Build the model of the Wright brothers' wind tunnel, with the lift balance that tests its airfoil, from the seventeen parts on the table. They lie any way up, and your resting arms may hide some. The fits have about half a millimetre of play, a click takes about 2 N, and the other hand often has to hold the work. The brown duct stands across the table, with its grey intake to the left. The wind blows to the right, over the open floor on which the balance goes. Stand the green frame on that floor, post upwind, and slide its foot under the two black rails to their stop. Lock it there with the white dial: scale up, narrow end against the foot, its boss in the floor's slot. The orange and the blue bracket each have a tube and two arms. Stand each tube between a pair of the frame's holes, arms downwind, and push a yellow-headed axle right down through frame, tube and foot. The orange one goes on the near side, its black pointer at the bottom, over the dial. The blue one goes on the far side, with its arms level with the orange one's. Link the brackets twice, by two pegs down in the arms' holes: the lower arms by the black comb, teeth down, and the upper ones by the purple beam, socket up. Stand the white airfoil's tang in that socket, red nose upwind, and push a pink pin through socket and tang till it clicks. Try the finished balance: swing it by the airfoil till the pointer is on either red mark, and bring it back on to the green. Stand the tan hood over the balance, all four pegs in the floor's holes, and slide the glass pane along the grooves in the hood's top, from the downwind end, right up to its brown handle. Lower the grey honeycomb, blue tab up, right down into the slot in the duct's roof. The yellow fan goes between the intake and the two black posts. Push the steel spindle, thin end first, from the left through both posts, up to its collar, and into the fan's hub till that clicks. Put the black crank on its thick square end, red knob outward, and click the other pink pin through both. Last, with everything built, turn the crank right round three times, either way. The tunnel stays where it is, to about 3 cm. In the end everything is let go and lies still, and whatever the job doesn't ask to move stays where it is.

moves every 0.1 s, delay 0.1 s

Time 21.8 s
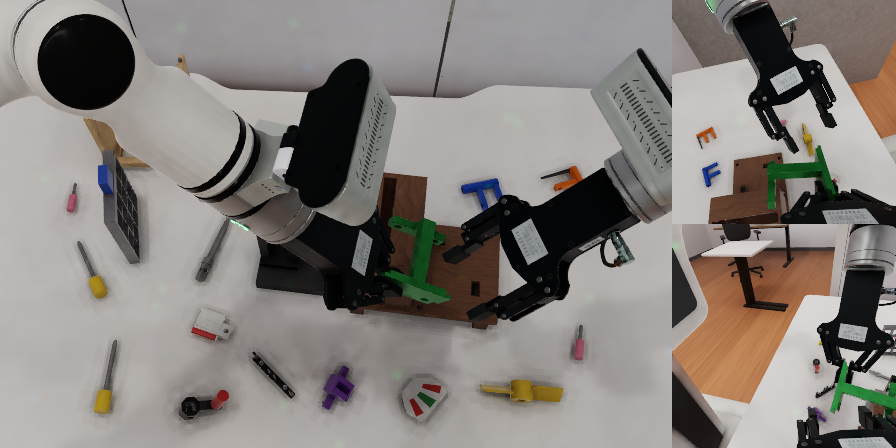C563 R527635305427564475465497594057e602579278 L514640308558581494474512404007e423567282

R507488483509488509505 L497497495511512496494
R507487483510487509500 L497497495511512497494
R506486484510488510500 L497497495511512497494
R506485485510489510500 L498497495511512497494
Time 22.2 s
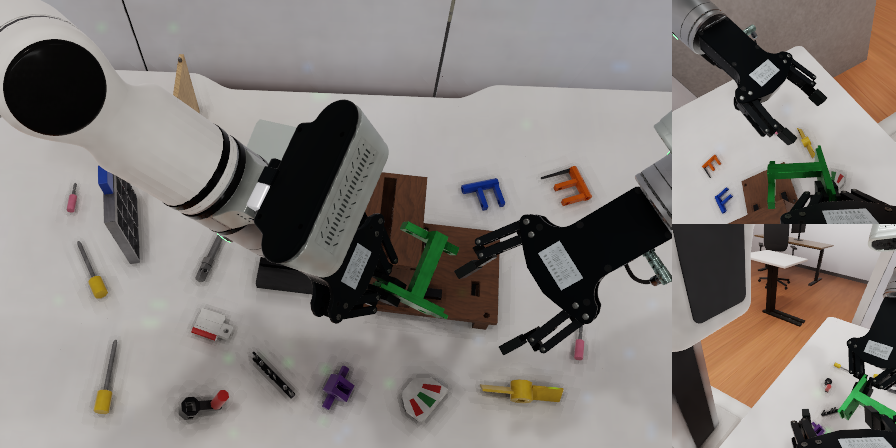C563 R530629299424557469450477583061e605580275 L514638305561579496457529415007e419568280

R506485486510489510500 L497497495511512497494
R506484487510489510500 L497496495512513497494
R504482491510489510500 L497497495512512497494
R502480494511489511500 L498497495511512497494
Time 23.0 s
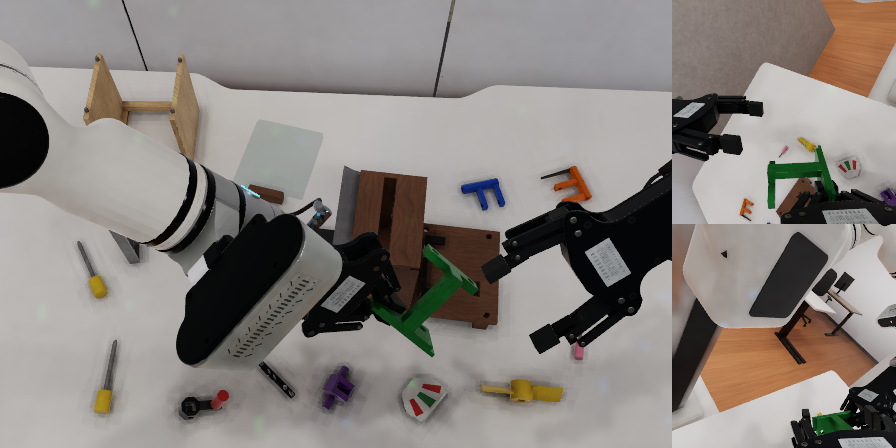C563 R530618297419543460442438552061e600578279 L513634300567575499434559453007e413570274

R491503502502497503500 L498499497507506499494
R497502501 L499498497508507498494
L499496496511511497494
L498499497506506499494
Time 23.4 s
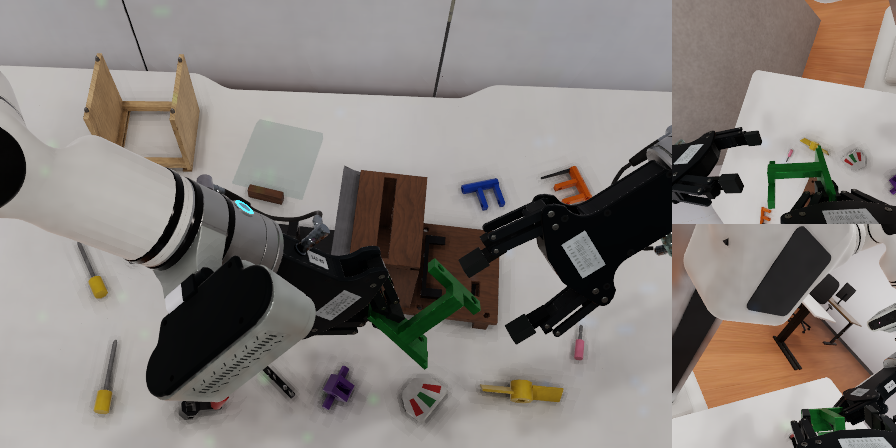C563 R528619297419541459442435550061e596578281 L513633298568573500430566473007e411571272

L498499497506505499494
L498498496510509498494
L498499497507506498494
L498498497508506498494
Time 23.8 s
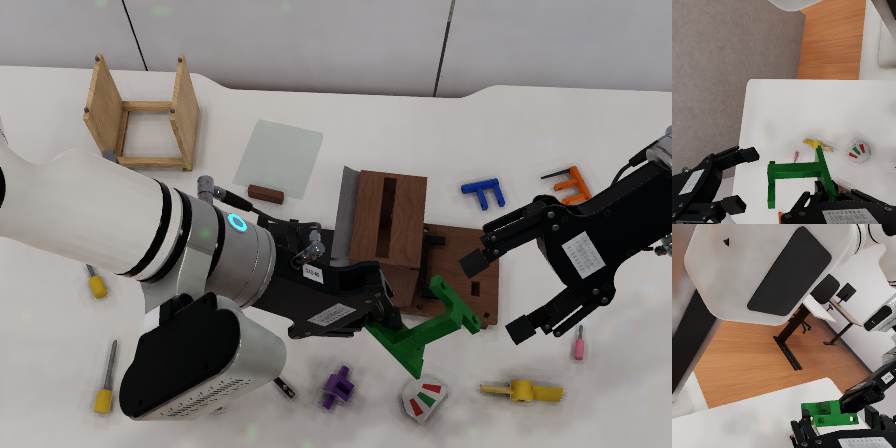C563 R528619297419541459442436550061e596578281 L512632297570572501429569486007e409571269

L499497496511509498494
Re505498498 L498499497507506499494
Re505498498
R500498502
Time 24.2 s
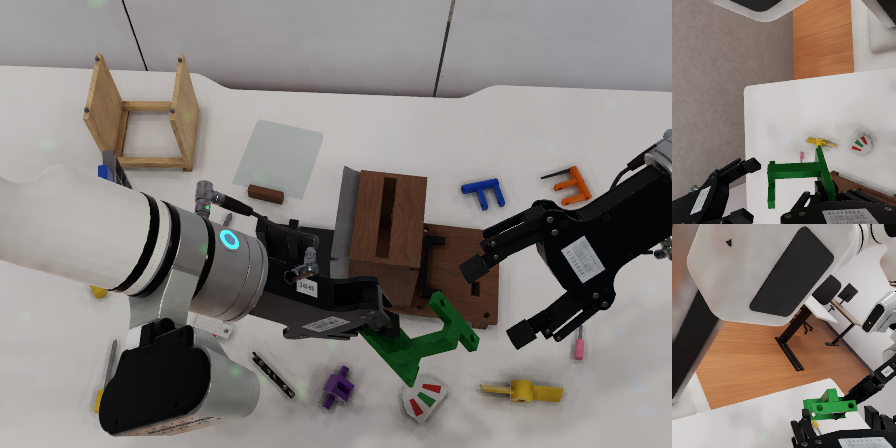C563 R528619297419541458442436550061e596578281 L512631296571571502429571500007e407572267

hold
hold
hold
hold
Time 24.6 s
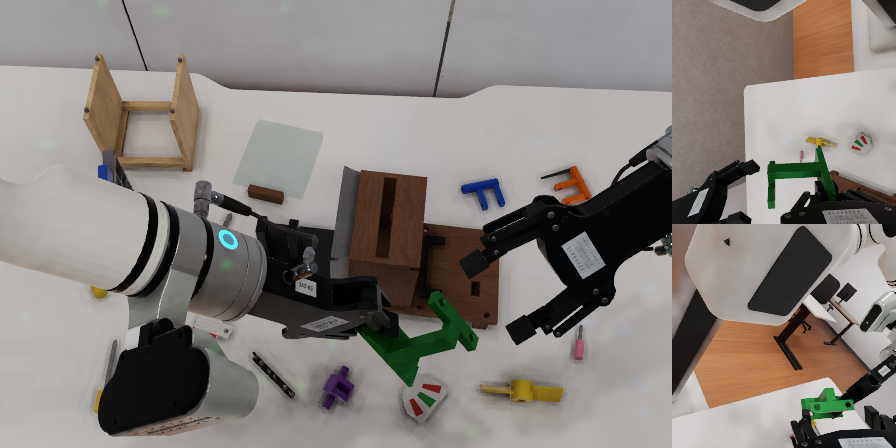C563 R528619297419541459442436550061e596578281 L512631296571570502430571500007e407572267

hold
R494502499
R489504498
R492503497
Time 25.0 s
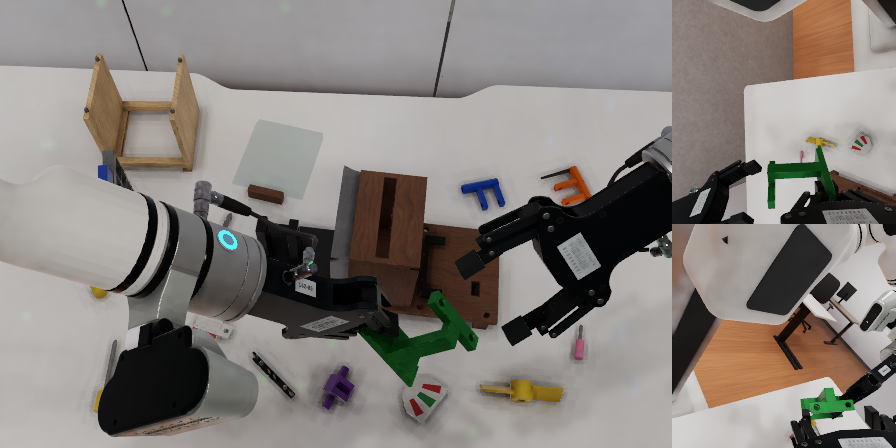C563 R526620297419542459442436550061e596578281 L512631296571570503430571500007e407572267

R494503496
R493504496
R493503497
R494503497
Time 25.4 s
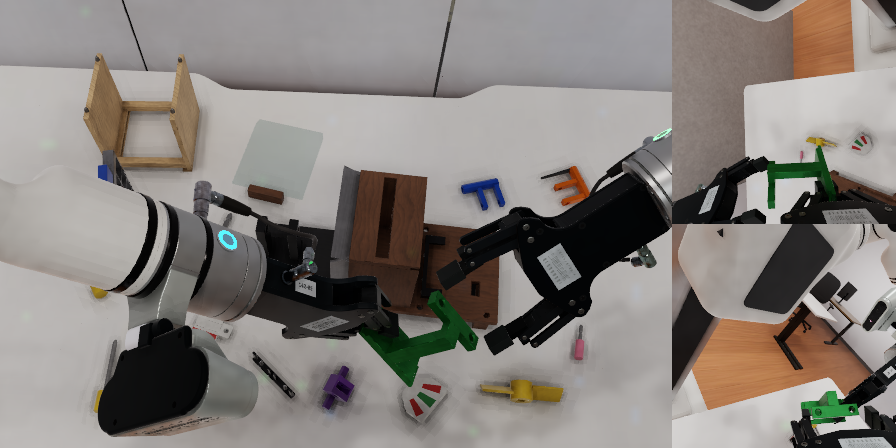C563 R524621296419541459442436550061e597580280 L512631296571570503430571500007e407572267

R494504497
R494504496
R496503497
R498502498
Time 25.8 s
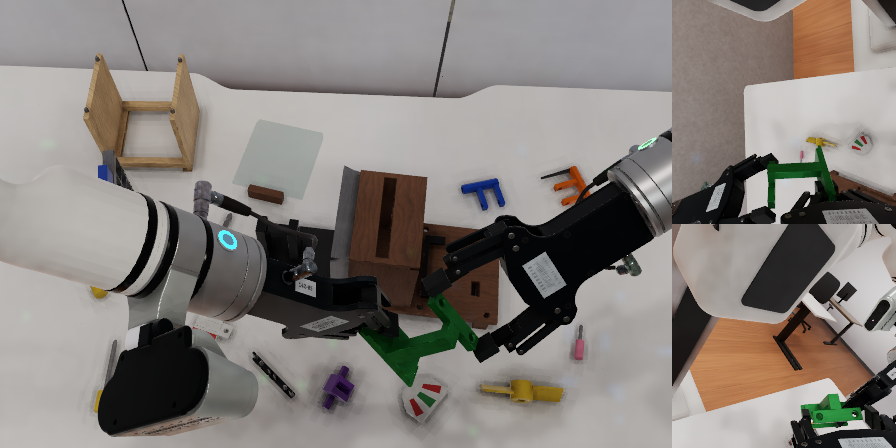C563 R522622294419541459442435550061e597581279 L512631296571570503430571500007e407572267

R499502499
R499502499
hold
R500501499500500500477
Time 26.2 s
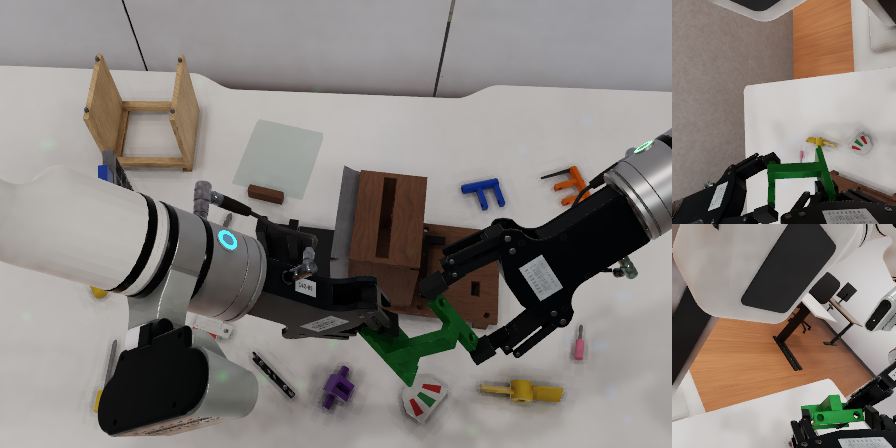C563 R521622294419541459442435550061e597582279 L512631296571570503430571500007e407572267

R501500499500500500477
R500500500500500500487
R500500500500500500487
R501500500500500500487
hold
L501500500500500500514
L500500500500500500510
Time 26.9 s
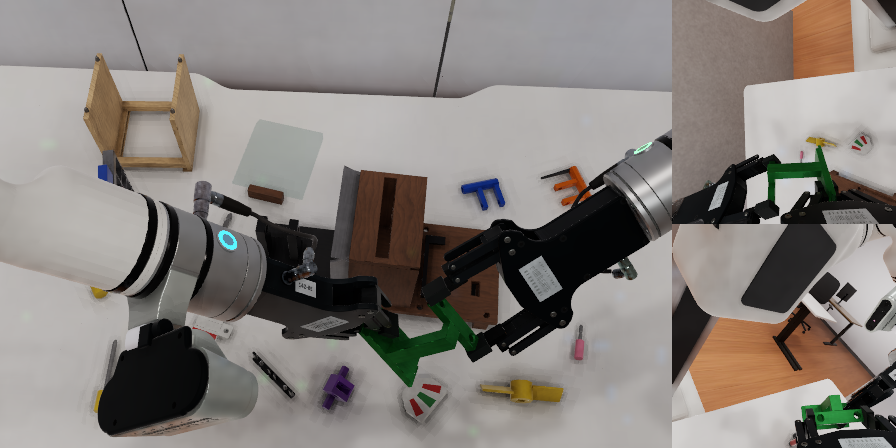C563 R521622294419541459442435550052e597582279 L512631296571570503430571500009e407572267

L500500500500500500507
hold
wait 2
L491491499
L482482499
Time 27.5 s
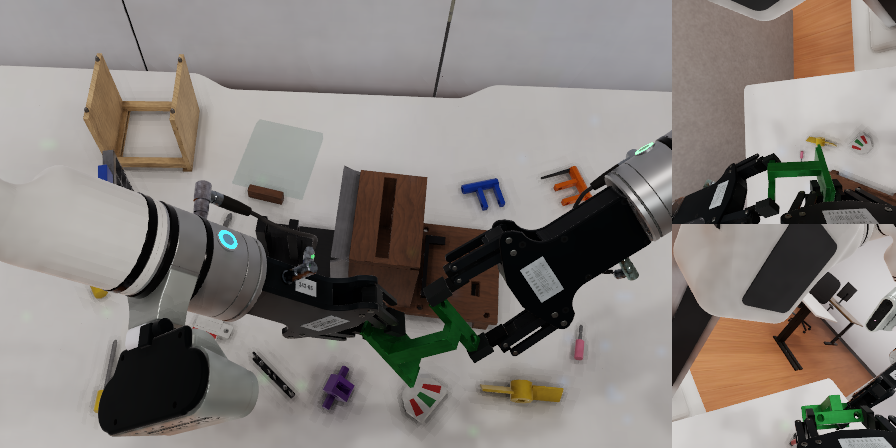C563 R522622294419541459442435550052e597582279 L511629296572570503430572500016e406571266

L477488501496494502500
L477495502491489503500
R502508494498504495490 L479499503490486504500
R504517487495509490490 L480502504490484504500
